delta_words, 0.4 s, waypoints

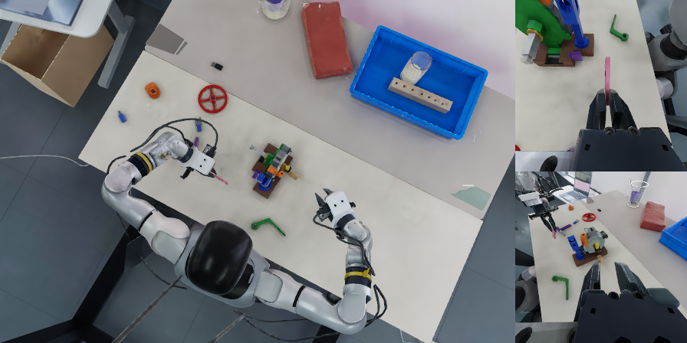R 168 1276 166, -46 52 72, 85 2 53, 21. L -129 1385 236, 60 72 -36, -52 1 -86, 5. Camera 1468, 0 98 17, 100 0 0

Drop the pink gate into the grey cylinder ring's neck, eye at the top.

R left 63 up 70 away 21 tipaway 2 ccw 25 tipright 1 open 1 L right 103 up 89 near 12 tipnear 14 ccw 4 tipright 26 close 5
